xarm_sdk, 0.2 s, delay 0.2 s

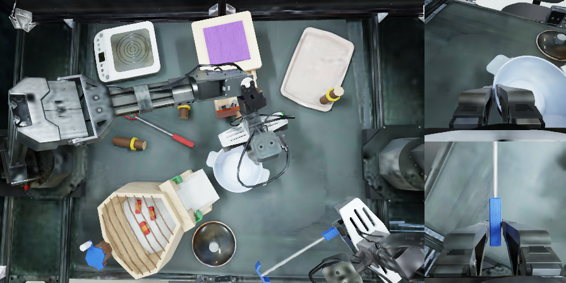R -138 -249 151, -9 16 -98, 85 52 1, 14. L 9 -89 85, -70 -25 -67, -35 94 2, 2. Camera -1 5 702, 9 3 -100, 0 -100 -3
right.set_servo_cartesian([-138.1, -249.3, 151.3, 179.5, -10.2, 121.4])
right.set_gripper_position(191)
left.set_servo_cartesian([8.5, -88.8, 85.4, 178.3, -48.1, -158.2])
left.set_gripper_position(26)

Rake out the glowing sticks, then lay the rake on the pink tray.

right.set_servo_cartesian([-137.8, -249.2, 151.4, 179.5, -10.2, 121.4])
right.set_gripper_position(0)
left.set_servo_cartesian([6.7, -85.6, 72.3, 177.0, -48.1, -157.3])
left.set_gripper_position(0)
